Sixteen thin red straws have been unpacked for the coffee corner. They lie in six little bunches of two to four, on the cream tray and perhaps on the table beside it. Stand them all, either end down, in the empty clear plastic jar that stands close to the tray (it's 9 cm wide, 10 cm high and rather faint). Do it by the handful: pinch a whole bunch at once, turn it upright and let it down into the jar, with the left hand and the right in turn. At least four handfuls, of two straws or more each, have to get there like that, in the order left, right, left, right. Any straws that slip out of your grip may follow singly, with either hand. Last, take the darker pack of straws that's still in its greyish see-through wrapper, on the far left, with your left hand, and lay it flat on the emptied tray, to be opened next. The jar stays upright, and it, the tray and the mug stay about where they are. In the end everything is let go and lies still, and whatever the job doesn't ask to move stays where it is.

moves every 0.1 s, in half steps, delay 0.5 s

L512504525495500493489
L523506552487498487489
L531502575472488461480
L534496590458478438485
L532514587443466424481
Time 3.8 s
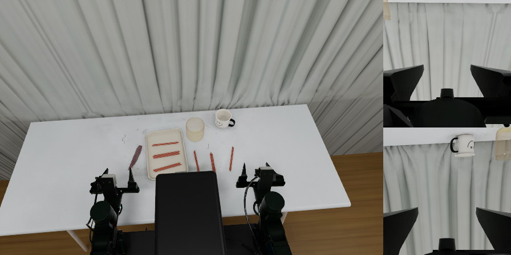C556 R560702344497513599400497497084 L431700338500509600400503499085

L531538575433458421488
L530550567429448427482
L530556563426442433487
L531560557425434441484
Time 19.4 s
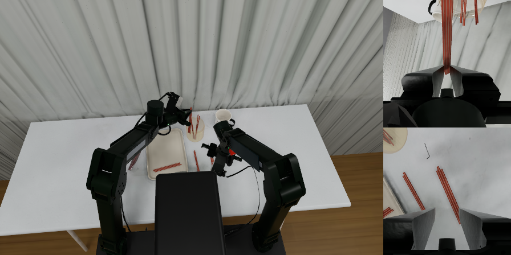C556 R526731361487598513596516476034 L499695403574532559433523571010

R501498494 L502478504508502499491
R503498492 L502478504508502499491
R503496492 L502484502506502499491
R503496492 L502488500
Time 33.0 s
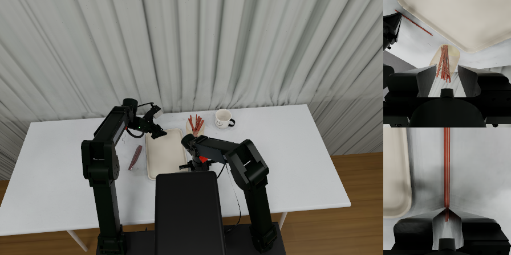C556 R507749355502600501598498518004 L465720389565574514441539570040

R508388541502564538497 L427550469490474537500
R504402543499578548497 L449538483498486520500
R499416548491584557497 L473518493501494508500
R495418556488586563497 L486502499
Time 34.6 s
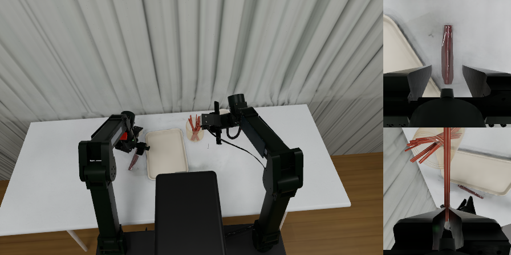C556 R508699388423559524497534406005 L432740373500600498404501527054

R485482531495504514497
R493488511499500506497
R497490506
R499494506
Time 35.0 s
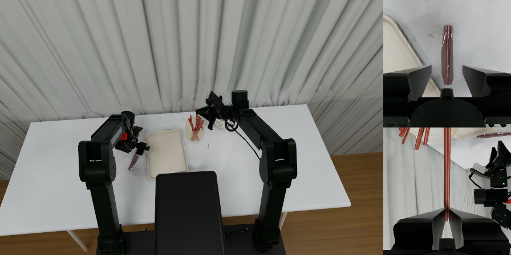C556 R503693402409529528467490406005 L432740373500600498404501527054

R500496504
R500496504
R500494504
R500496504
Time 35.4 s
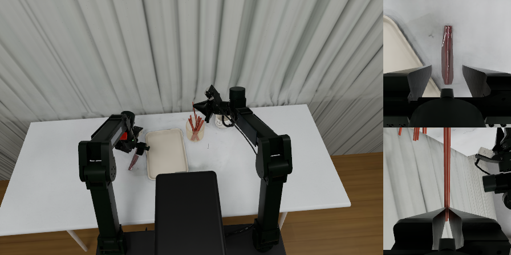C556 R501692407407524530466481408005 L432740373500600498404501527054

hold
hold
hold
hold
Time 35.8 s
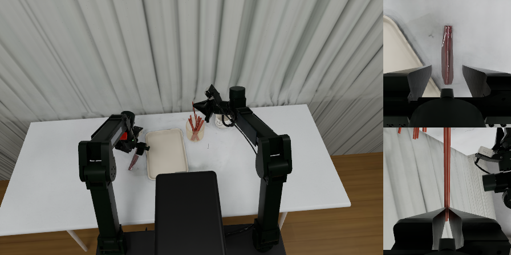C556 R501691407407523529466481408005 L432740373500600498404501527054

R502522498
R502544496
R505582494
R505604494
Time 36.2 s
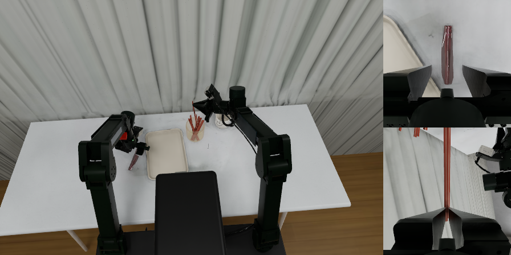C556 R501691407407522529466481408005 L432740373500600498404501527055

R504594496
R504574496
R502548498
R502538498
R500522498504500500525
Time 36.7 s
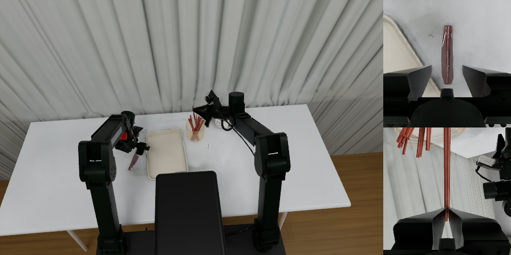C556 R501702406407522529466481408005 L432740373500600498404501527055

R500510498502500500525
R502502500502500500516
hold
hold
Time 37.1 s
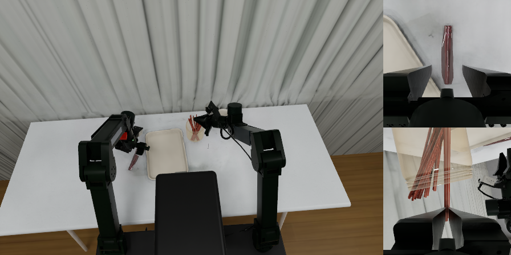C556 R502715406407523529466480408005 L432740373500600498404501527055

R502504498
hold
R519492492
R538480486
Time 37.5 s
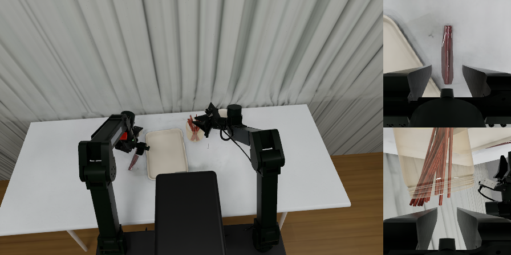C556 R502717406407522530466482408028 L432740373500600498404501527055

R571462471502506498500
R591452456506512497500
R600458445513526495528
R598470439517536492528
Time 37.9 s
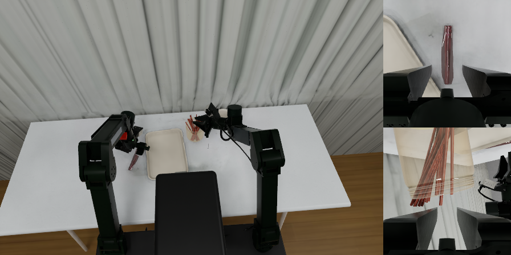C556 R502717405407522530466481408028 L432740373500600498404501527055

R590480444519542490540
R581484451521544488531
R560490466515532491517
R544492480509520495500
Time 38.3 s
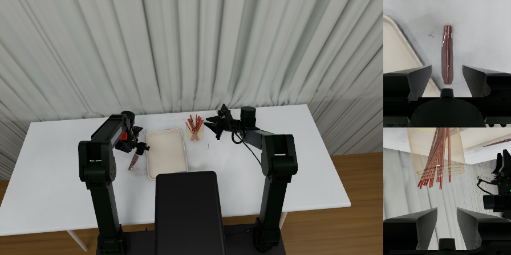C556 R514712400409522534462482409028 L432740373500600498404501527055

R523494492504508498500
R508494499
R502494500
R500496500
